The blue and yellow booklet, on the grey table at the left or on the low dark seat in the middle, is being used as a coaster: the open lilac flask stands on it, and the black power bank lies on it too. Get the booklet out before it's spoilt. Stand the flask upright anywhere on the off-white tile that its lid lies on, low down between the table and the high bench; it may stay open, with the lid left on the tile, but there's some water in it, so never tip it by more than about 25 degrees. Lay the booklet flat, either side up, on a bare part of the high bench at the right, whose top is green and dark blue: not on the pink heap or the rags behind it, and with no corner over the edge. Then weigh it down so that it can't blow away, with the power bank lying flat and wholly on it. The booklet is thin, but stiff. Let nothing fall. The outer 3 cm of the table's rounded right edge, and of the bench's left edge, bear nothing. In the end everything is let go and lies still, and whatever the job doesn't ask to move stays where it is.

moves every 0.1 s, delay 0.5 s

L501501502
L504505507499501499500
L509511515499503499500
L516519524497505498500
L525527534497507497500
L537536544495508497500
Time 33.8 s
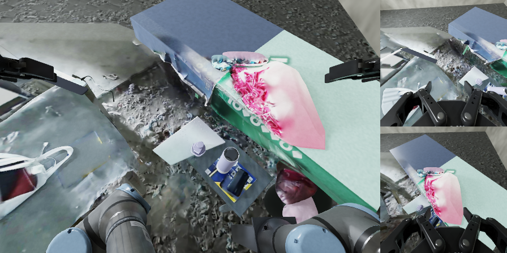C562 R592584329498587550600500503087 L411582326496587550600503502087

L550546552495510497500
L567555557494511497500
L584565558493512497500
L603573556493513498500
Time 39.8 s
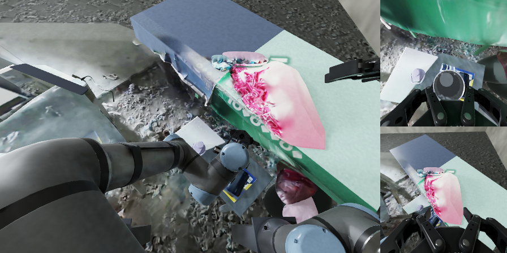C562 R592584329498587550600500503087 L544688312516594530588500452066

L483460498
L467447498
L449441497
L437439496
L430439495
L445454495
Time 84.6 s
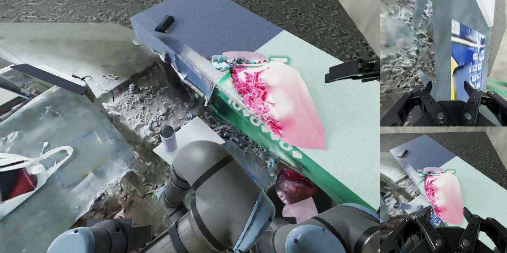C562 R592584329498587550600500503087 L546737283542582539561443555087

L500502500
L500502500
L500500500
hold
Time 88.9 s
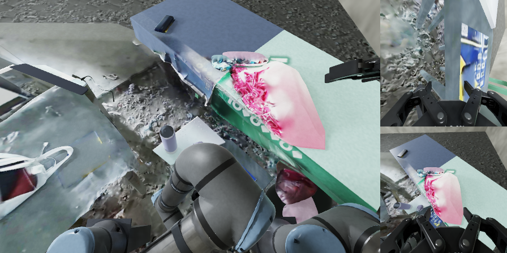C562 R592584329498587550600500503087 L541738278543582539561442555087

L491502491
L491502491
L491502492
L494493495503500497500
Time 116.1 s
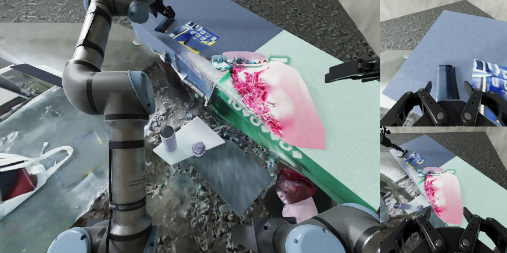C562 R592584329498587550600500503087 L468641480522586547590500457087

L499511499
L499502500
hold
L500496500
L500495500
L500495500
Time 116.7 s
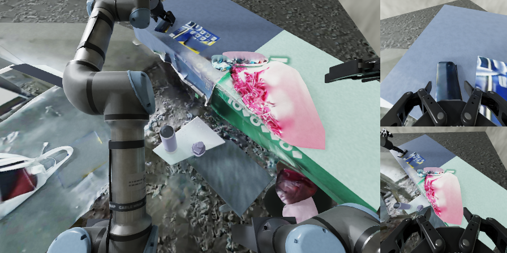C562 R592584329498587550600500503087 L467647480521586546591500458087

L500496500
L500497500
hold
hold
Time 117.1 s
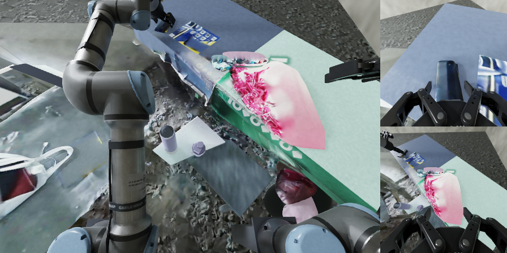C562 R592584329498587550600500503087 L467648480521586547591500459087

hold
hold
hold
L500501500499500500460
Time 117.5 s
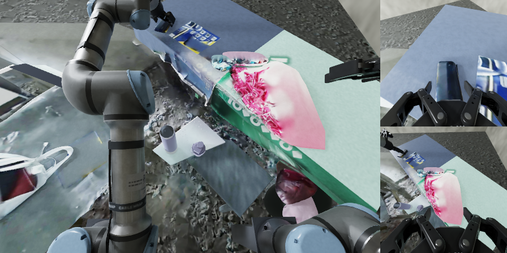C562 R592584329498587550600500503087 L467647480521586547591500459087

L500501500499500500460
L500501500500500500460
L500503500
L500504500500500500460
L500504500500500500460
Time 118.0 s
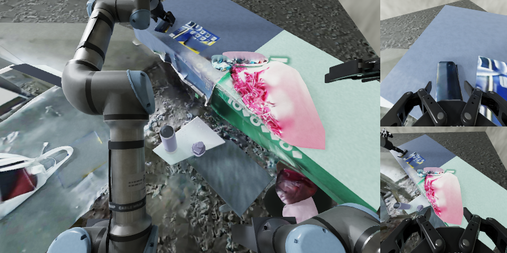C562 R592584329498587550600500503087 L467647480521586547591500459087

L500504499499500500460
L500504499499500500460
L500503499499500500460
L500503499
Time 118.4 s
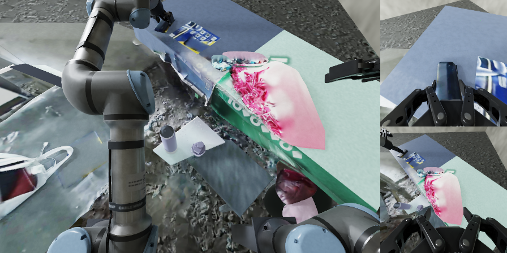C562 R592584329498587550600500503087 L467646480521586547591500459062

L500503499
L501496499
L501489499
L507477493499503500490
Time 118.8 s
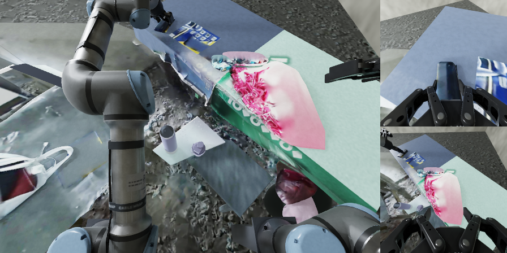C562 R592584329498587550600500503087 L467646480521585548591501459060

L513465489500505500490
L520458483500508500490
L526450478501509499490
L522459482501508499490
L516472486501505499490
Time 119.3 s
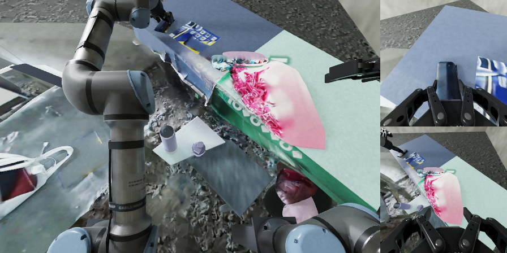C562 R592584329498587550600500503087 L467646480521586547591500459060

L510482492501503500490
L506488495
L504492497
L503493498
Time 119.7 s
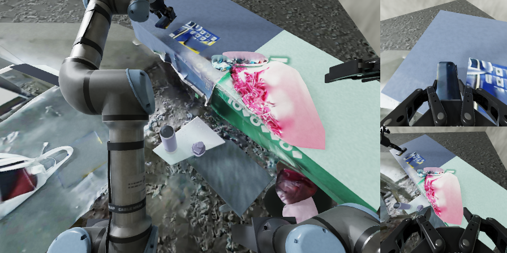C562 R592584329498587550600500503087 L470638477523586545589500454060

L502494499
L501496500
L500498501
hold
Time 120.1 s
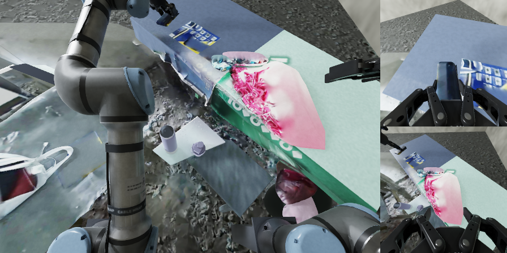C562 R592584329498587550600500503087 L473633474525586545587500452060

hold
hold
hold
L500502500
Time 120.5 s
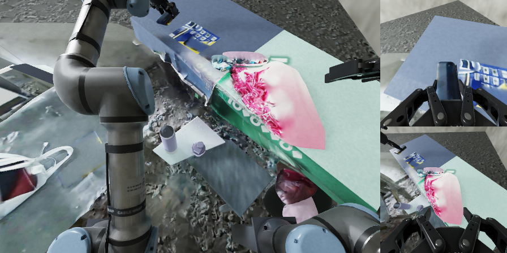C562 R592584329498587550600500503087 L474632474525586545587500451060

L500503500
L500504500
L500504500
L500502500
hold
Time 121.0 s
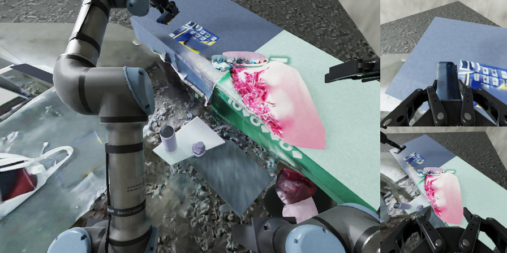C562 R592584329498587550600500503087 L474631474525586545587500451060

hold
hold
hold
L510502496500502500490
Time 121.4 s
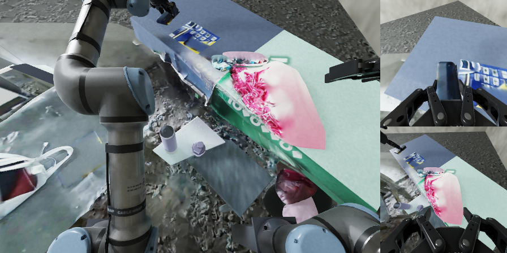C562 R592584329498587550600500503087 L474632474525586545587500451060

L535510486500508500490
L567519471500515500490
L594525455500521500490
L604527445500524500490
L591525447500521500490
L565517460501515500490
L540509474501509500490
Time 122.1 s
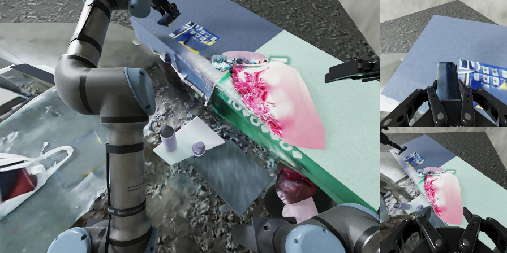C562 R592584329498587550600500503087 L476634473526586544586500449060

L522503486501505499490
L511499493
L506498496
L503497498
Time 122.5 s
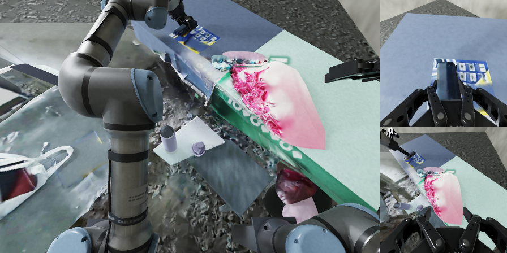C562 R592584329498587550600500503087 L498641461533586538576500435060

L502497499
L501497499
hold
hold
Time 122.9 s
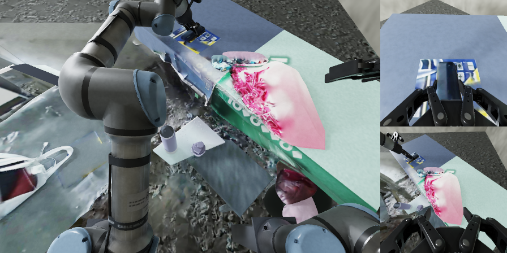C562 R592584329498587550600500503087 L505643456536586537572500431060

hold
hold
hold
hold
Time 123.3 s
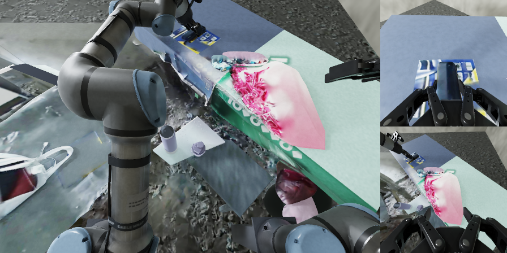C562 R592584329498587550600500503087 L506642456536586537572500430060

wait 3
L499502501
L500503502
L500503502
L501505502
L501506502
L501506501
L501506501
L501506501
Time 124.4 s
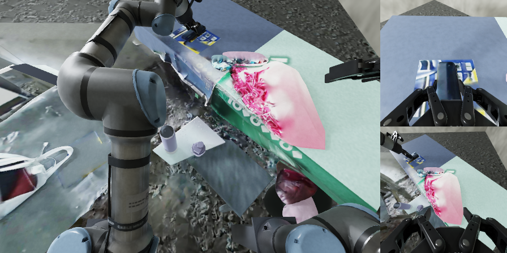C562 R592584329498587550600500503087 L506642456536586537572500431060

L502506502
L502506502
L502506502
L502506502
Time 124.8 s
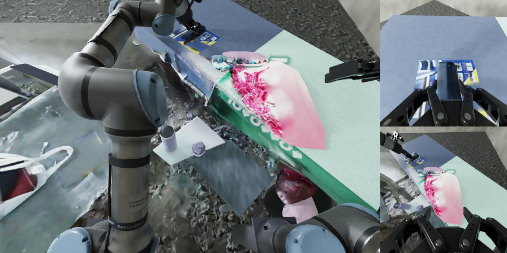C562 R592584329498587550600500503087 L506642456536586537572500431060

L502506501
L502506501
L502505501
L501506501
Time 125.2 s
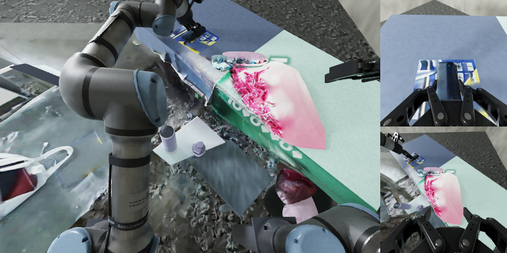C562 R592584329498587550600500503087 L506643456536586537572500431060

L501506501
L501506500
L501506500
L501506500
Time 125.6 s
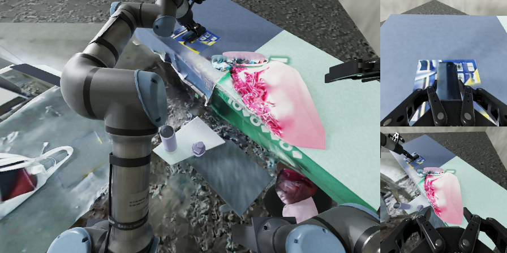C562 R592584329498587550600500503087 L506644457536586537572500431060

L501507500
L501507500
L501507500
L501506499
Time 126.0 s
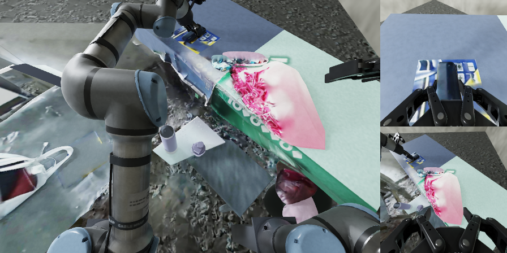C562 R592584329498587550600500503087 L506644457536586537572500431060

L501506499
L500500500
hold
L500499500
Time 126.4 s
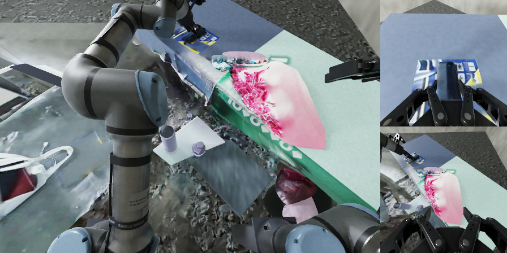C562 R592584329498587550600500503087 L506645457536585537572500431060

L500498500
hold
L500500501501500500527
L500502501501500500527
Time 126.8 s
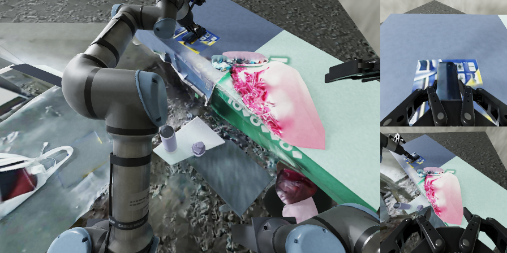C562 R592584329498587550600500503087 L506645457536585538572500431060

L500502501501500500527
L500503500500500500527
L500490500500500500527
L500477499500500500512
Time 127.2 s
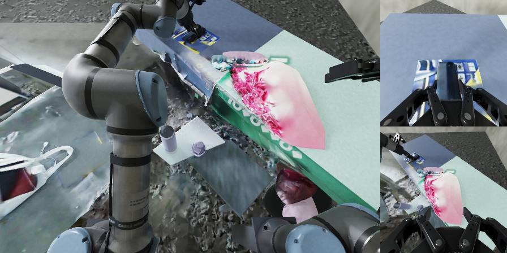C562 R592584329498587550600500503087 L506645457536586537572500431060

L494459492
L487442486
L478433475
L469431467
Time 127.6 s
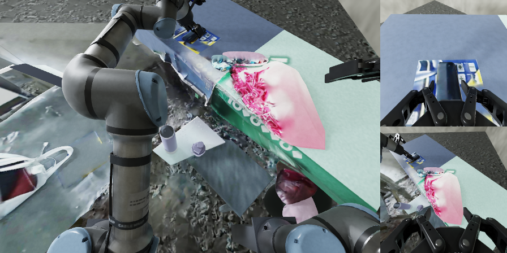C562 R592584329498587550600500503087 L506645458536585538572500431081

L463433459
L460434455
L468449464
L478465475
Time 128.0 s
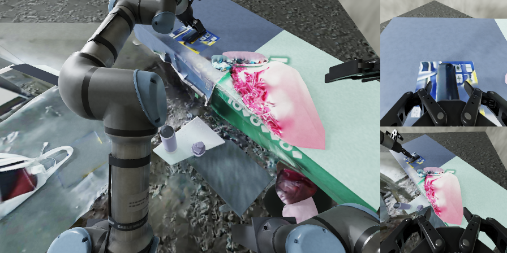C562 R592584329498587550600500503087 L505638456536585538572500431087

L487480485
L494489492
L497494496
L498496498
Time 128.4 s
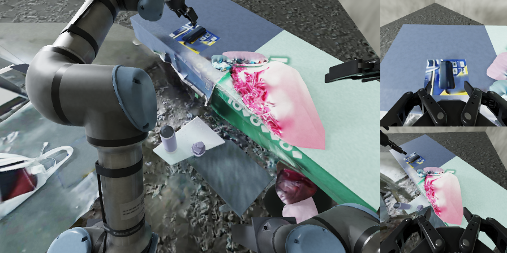C562 R592584329498587550600500503087 L497622448536585538572500431087

L499498499
hold
hold
hold
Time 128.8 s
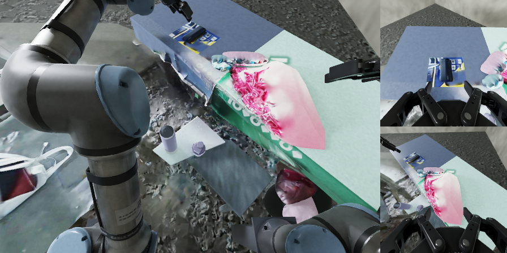C562 R592584329498587550600500503087 L493616443536585538572500431087

hold
hold
hold
hold
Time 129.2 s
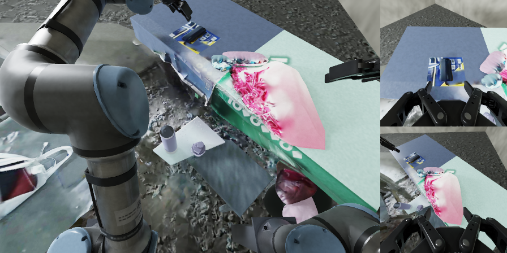C562 R592584329498587550600500503087 L493615443536585538572500431087

hold
hold
hold
hold
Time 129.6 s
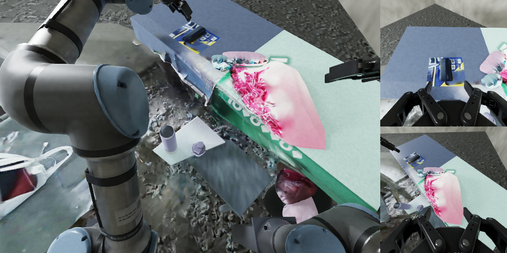C562 R592584329498587550600500503087 L493615443536585538572500431087

hold
hold
hold
hold
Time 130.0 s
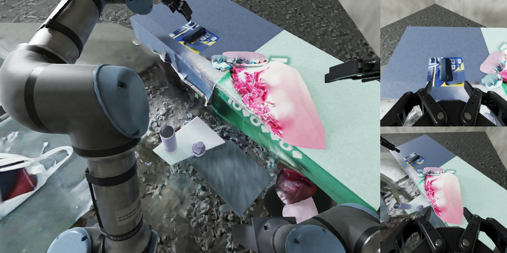C562 R592584329498587550600500503087 L493615443536585538572500431087

done
